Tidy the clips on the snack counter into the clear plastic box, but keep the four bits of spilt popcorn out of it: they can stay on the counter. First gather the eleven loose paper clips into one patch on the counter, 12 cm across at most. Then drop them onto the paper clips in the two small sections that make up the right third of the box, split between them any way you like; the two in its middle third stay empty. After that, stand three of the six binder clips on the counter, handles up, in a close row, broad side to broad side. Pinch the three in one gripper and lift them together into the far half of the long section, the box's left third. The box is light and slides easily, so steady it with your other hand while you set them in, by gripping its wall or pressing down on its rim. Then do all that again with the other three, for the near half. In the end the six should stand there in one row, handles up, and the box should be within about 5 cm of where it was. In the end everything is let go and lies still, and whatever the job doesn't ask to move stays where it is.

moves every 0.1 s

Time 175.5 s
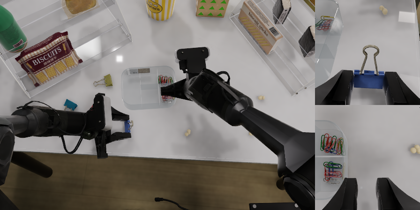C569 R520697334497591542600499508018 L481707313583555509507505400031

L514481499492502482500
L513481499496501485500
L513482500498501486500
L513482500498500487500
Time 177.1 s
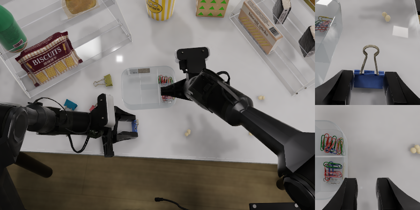C569 R520697334497591542600499508018 L485711314588547507509498400031

L508492496501503495500
L508492496501503495500
L508492495501503495500
L507493496501502496500
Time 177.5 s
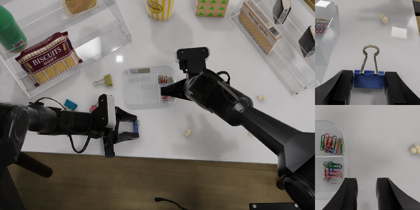C569 R520697334497591542600499508018 L486711313589546506508498400031

L505494498500501497500
L502496499
L501497499
hold
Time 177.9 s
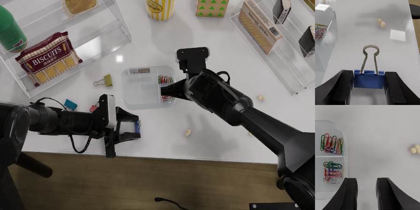C569 R520697334497591542600499508018 L487710313590544505507499400031

hold
hold
L500499500500500500514
L500499500500500500512
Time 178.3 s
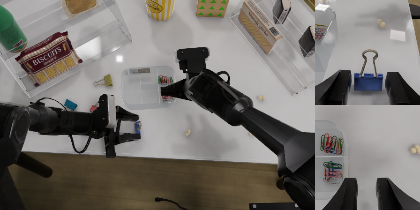C569 R520697334497591542600499508018 L487710313590544505507499400039

L500499500500500500506
hold
hold
hold
L494493499502498500500
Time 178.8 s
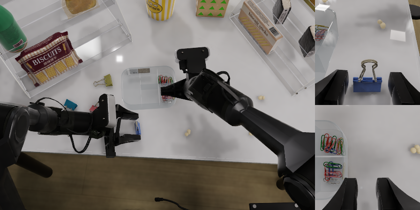C569 R520697334497591542600499508018 L487709313590544506507499400042

L489486499503496500500
L486486498508495504500
L485489500512495509500
L486495501515496514500
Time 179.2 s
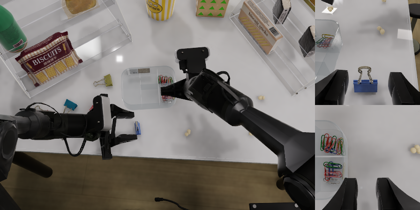C569 R520697334497591542600499508018 L485703312588545513510509401042

L485500503517496517500
L486502503517496519500
L486502503517497520500
L485503503516497520500
